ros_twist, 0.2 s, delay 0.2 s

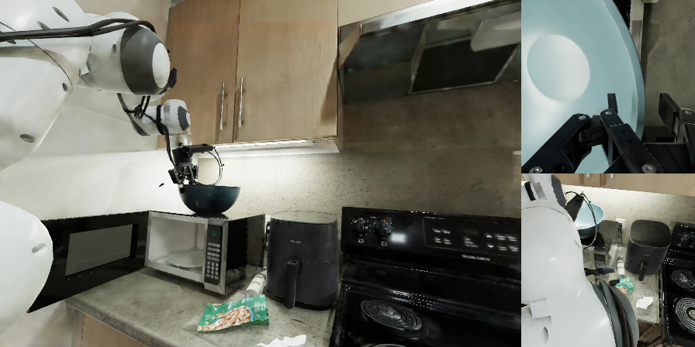R 658 292 385, 26 -3 -96, -96 7 -26, 45. Camera -25 -306 391, 92 38 8, 37 -93 4

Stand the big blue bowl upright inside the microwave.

twist: {linear: {x: -0.001, y: 0.003, z: -0.005}, angular: {x: 0.01, y: 0.01, z: 0.02}}
gripper: {position: 0.000}
